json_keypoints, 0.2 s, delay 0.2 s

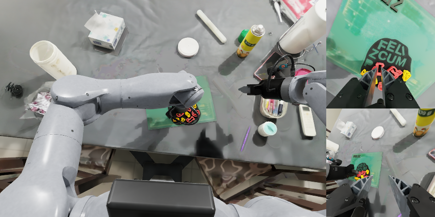R 391 -286 161, 31 49 -82, 29 -87 -41, 37. L 329 -62 24, -1 0 -100, 70 -71 0, 9. Camera 103 0 825, 28 2 -96, 5 -100 0
{"right": {"points": [353.2, -344.8, 258.9, 382.3, -261.5, 172.7, 398.7, -311.2, 149.3]}, "left": {"points": [329.7, -61.7, 144.0, 339.1, -72.0, 24.0, 319.0, -51.4, 24.1]}}

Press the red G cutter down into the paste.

{"right": {"points": [353.2, -344.9, 258.8, 382.3, -261.6, 172.6, 398.6, -311.1, 149.3]}, "left": {"points": [329.9, -86.2, 152.3, 338.9, -95.9, 32.3, 319.6, -76.2, 32.4]}}
